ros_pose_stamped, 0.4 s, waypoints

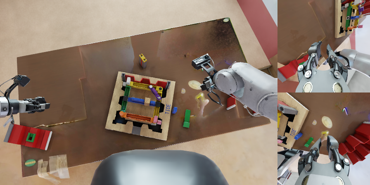R 491 -271 134, 22 12 -97, 48 -87 0, 18. L 363 414 172, 24 -61 -75, -24 -79 56, 16. Camera 190 16 1005, 28 1 -96, 4 -100 0
right_pose: {position: {x: 0.4912, y: -0.2705, z: 0.1343}, orientation: {x: -0.960, y: -0.248, z: -0.123, w: 0.030}}
right_gripper: {position: 0.0179}
left_pose: {position: {x: 0.3632, y: 0.4135, z: 0.1717}, orientation: {x: 0.934, y: -0.074, z: 0.156, w: 0.313}}
left_gripper: {position: 0.0156}

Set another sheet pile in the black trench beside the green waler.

right_pose: {position: {x: 0.4734, y: -0.4080, z: 0.1380}, orientation: {x: -0.992, y: -0.006, z: -0.129, w: 0.000}}
right_gripper: {position: 0.0190}
left_pose: {position: {x: 0.3630, y: 0.4134, z: 0.1716}, orientation: {x: 0.934, y: -0.074, z: 0.155, w: 0.313}}
left_gripper: {position: 0.0160}
